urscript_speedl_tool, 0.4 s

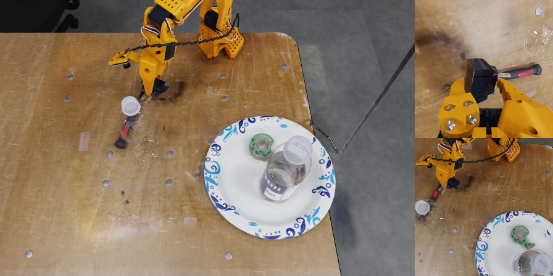R -112 535 392, -22 95 -23, -27 -29 -92, 37. Camera 601, 0 89 45, 100 0 0

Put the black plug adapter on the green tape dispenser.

speedl(in_tool([0.141, 0.006, -0.019, -0.12, 0.19, -0.60]), a=5)
rq_move(255)
